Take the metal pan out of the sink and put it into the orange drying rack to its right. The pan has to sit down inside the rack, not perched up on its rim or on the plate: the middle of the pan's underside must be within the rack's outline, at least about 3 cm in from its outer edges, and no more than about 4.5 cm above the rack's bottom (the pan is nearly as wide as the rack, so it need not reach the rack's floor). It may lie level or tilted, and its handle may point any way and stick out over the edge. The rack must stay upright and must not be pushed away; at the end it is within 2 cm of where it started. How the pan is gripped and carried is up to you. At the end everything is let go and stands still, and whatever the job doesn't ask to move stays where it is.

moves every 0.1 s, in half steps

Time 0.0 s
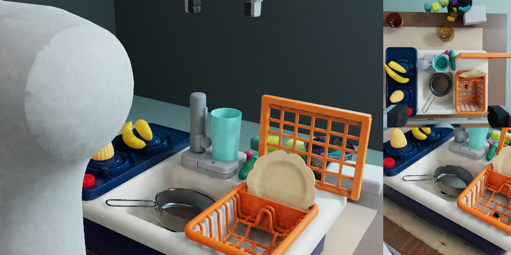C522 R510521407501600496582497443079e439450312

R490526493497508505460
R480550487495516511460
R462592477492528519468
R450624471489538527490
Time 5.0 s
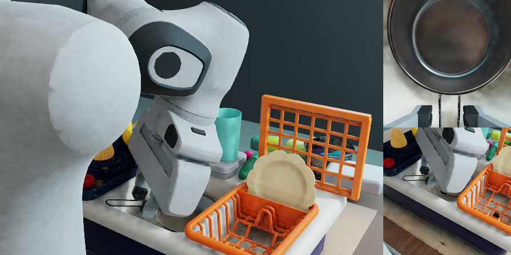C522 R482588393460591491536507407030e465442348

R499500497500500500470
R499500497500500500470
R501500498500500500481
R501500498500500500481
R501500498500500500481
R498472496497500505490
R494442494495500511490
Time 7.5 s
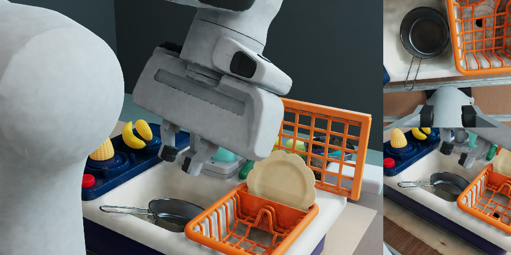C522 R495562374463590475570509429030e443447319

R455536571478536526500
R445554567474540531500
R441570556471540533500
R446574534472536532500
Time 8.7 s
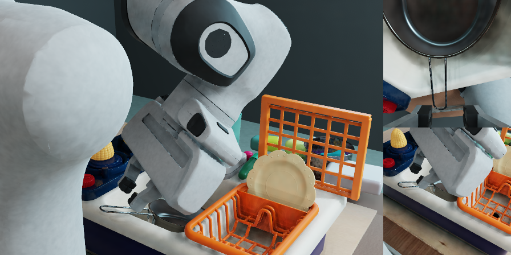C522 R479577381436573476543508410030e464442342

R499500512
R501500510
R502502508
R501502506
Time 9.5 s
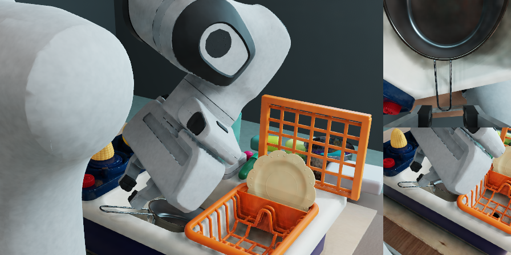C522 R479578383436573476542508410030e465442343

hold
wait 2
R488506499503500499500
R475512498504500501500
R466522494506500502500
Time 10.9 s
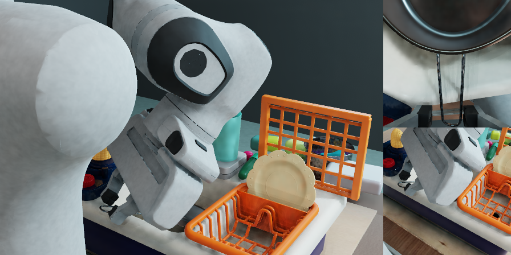C522 R472583382434572478540509409030e467442347

R496504492504496501500
R496504492504496501500
R496504492
R496502495
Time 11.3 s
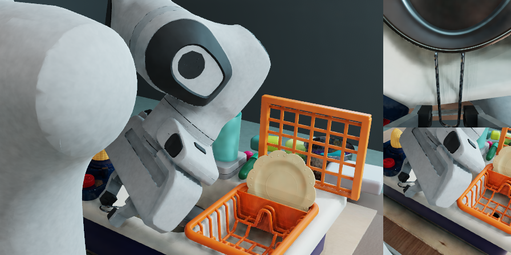C522 R472583382435573478541510410030e467442347

hold
hold
hold
hold
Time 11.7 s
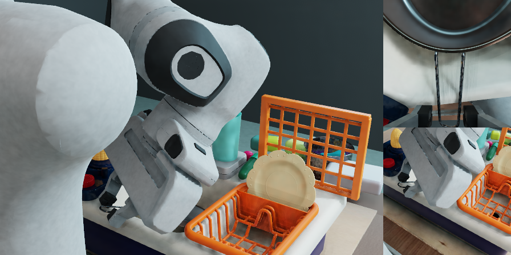C522 R472583382435573478542511410030e467442347

R499500497500500500470
R499500497500500500470
R501496496500500500481
R501496496500500500481
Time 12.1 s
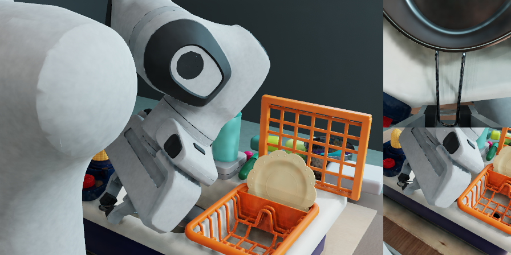C522 R472583382434572479541511410019e466442346

R501496496500500500481
R501496496
R501496496
R501496496
R501496496
R501496496
R501496496
R501496496
R501496496
R497474501
R494454506
R501416496501490498490
R514384486502482494490
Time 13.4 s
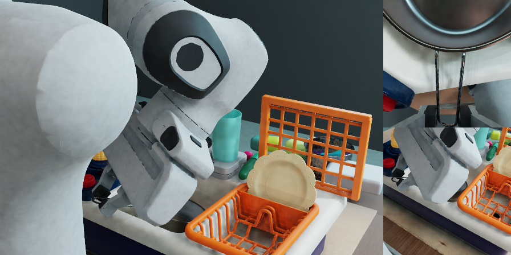C522 R470578381433570477544513411019e462442341

R543368461505470489490
R567362444507464486490
R597386420508462484490
R616412402510460485490
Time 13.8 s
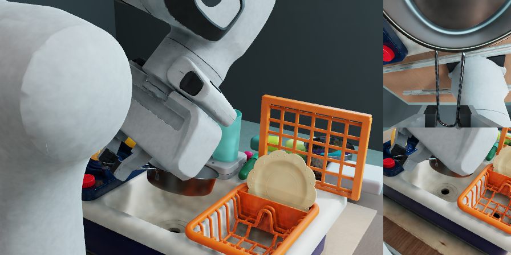C522 R475563373440572466559513421019e449445323

R631454390509458489490
R640486384509456494490
R622520404505464496490
R605544426502470497490
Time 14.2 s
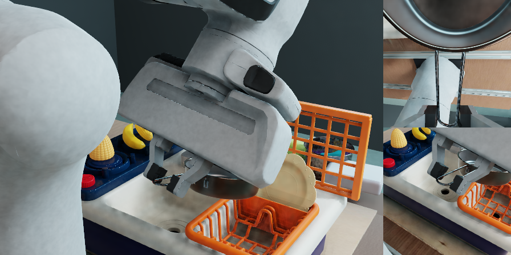C522 R494560355454578459577513438019e443447318

R574552458498482499490
R549554477496488502490
R532540488493494503490
R529524493493496503490
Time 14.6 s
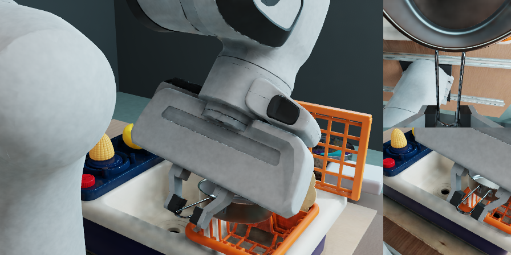C522 R498566352456579457581514442019e447445322

R529512493494498501490
R528504495
R529500496
R529500496
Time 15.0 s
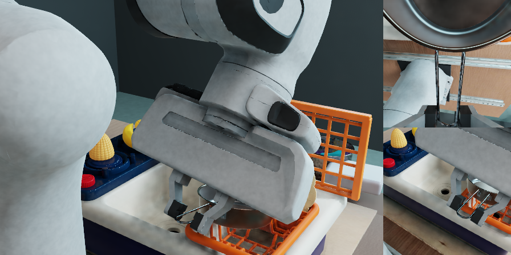C522 R499567351456579456581514443019e449444324

R527500496
R521500497
R514502497
R507502500
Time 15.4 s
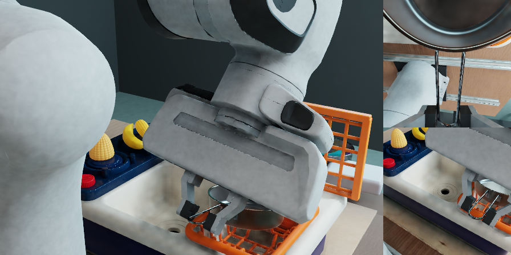C522 R502567351456578456581513443019e452444326

hold
hold
R497498501
R496496502
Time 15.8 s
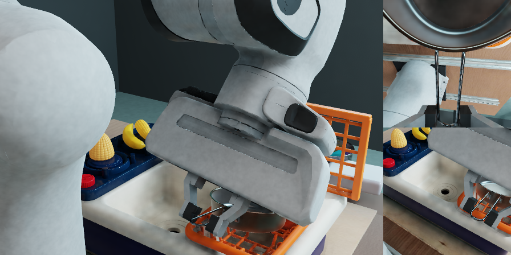C522 R503568351456577455581513443019e453443327

R496496502
R496496502
R496496502
R496496502
R496496502
R496496502
R496496502
R496496502
R494498501
R494498501
R494500498
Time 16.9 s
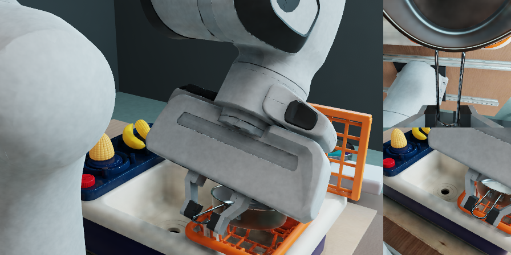C522 R503567351456578456581513443019e452444326

R494500498
R496500499
hold
hold
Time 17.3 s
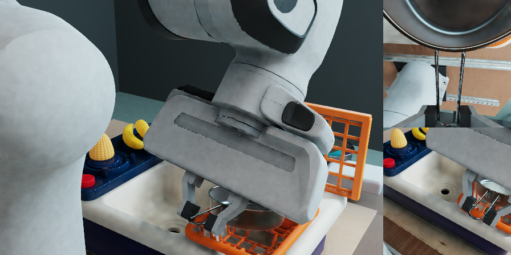C522 R502567351456578456581513443019e452444326

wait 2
R498512499499500502490
R498522499499500504490
R499528497
R501528498
R503532499
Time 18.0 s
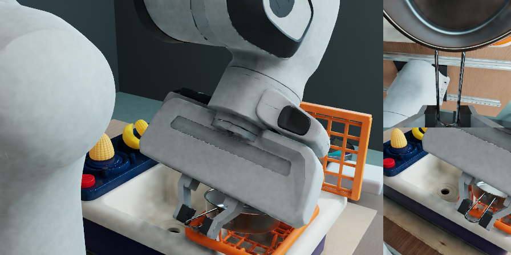C522 R501568351456578455581513443019e452444326

R506534499
R507538500
R508540498
R508542498
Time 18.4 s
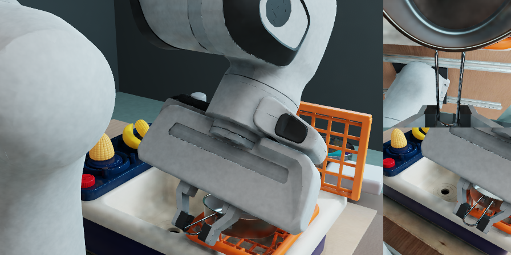C522 R501571351456578456581514444019e453443327

R509536497
R509530497
R509528497
R511524498
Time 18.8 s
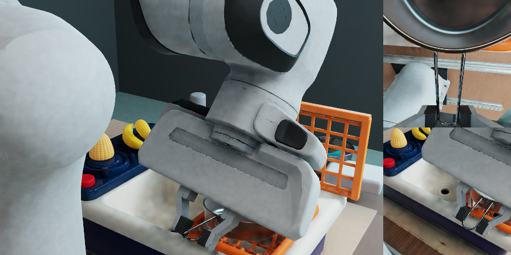C522 R500572351456578456581514443019e455443329

R511524498
R509524497
R508522496
R504516493496500507490
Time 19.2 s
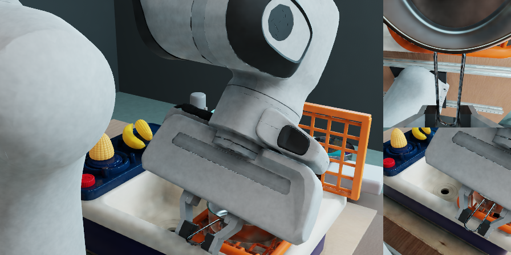C522 R502574351456579457581514443019e457443330

R502510494496500507490
R501506496497498505490
R499504497
R498502496
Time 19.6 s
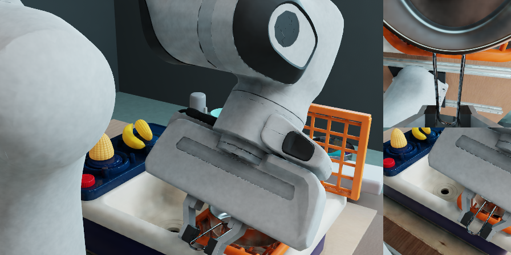C522 R502575351455578456581515443019e460442332

R495502497
R495500497
R495500497
R495500497
R495500497
R495500497
R495500497
R495500497
R495500497
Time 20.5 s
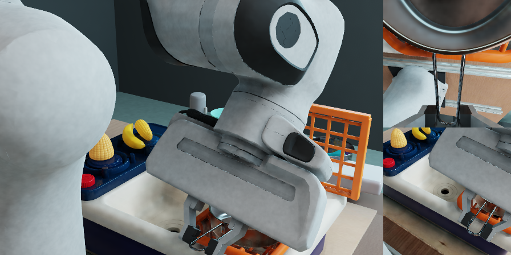C522 R502575351455577456581515443019e460442333

R495500497
R495500497
R495500497
R497500498
R497498498
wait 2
R497498501500502500517
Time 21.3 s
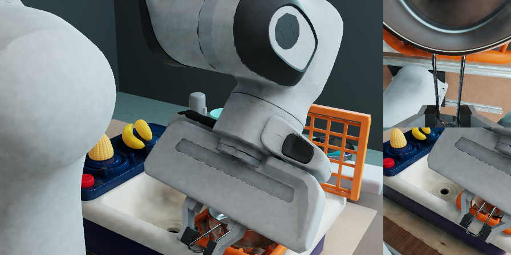C522 R502575350455577455581515444019e460442333

R497498501500502500517
R497498501500502500517
R507498504
R513496509
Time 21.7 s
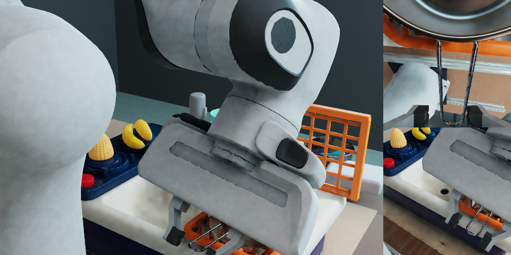C522 R500575349453576454581516443036e460442333

R515496510
R515496510
R512496508
R508498506
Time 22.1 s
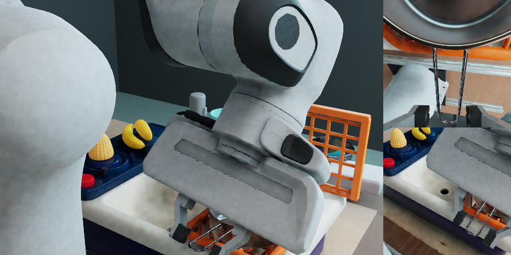C522 R502575350454577455581515443036e460442332

R511484512
R517470518
R525444531505498489500
R530420542511496481500
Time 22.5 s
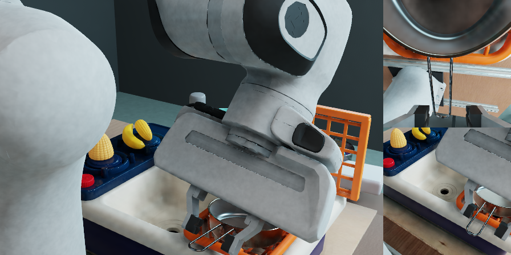C522 R505573351456578456581514443036e460442332

R530404549517492468500
R524394550521492461500
R514404541520492463500
R504418529517494468500
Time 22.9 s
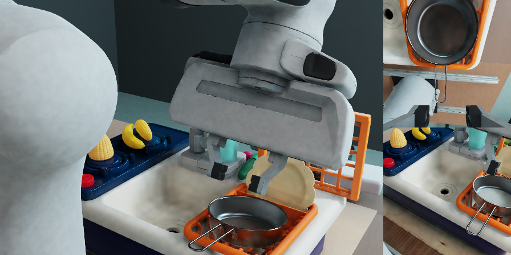C522 R513558359472588463585505447036e446446321

R493448514510496478500
R485476504503498488500
R481496499
R482504498
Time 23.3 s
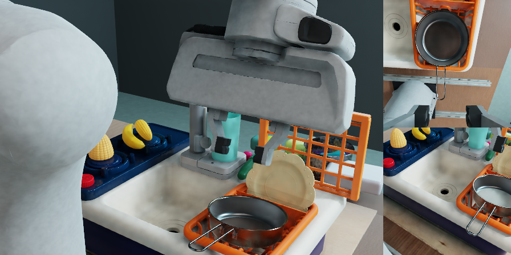C522 R513553361479592467585501448036e438450314

R485506497496498499500
R487504498
R488502497
R491500499
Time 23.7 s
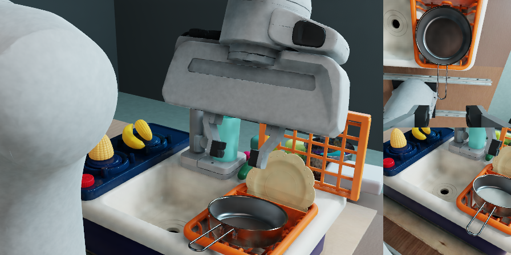C522 R512554361479591465586500449036e438450315

R494498498
R498496499
hold
hold
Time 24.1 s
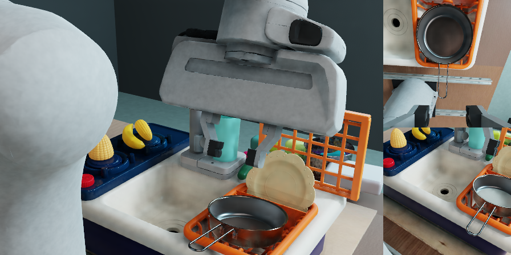C522 R511553360479591465586500449036e437450314

hold
hold
hold
hold
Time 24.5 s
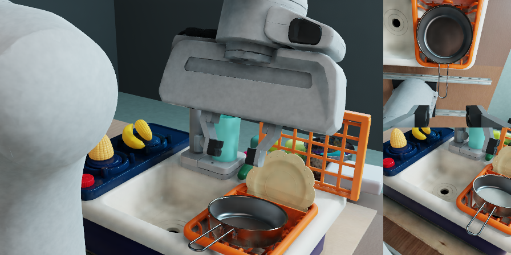C522 R511553360480592465586500449036e437450314

hold
hold
hold
hold
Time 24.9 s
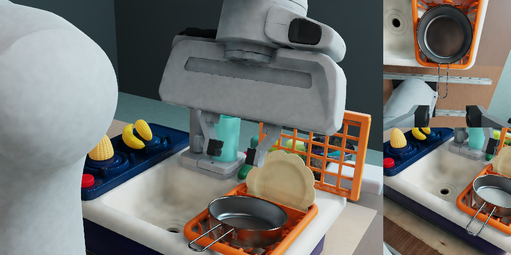C522 R511553360480592465586500449036e437450314

hold
hold
hold
hold
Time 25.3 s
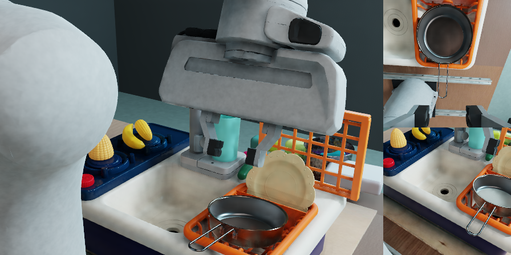C522 R511553360480591465586500449036e437450314

hold
hold
hold
hold
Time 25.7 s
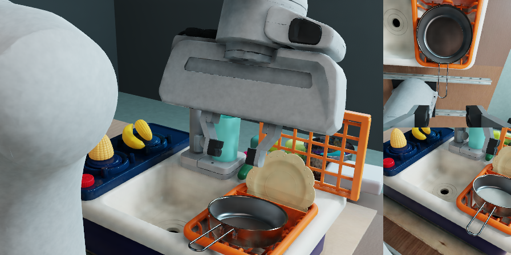C522 R511553360480591465586500449036e437450314

done
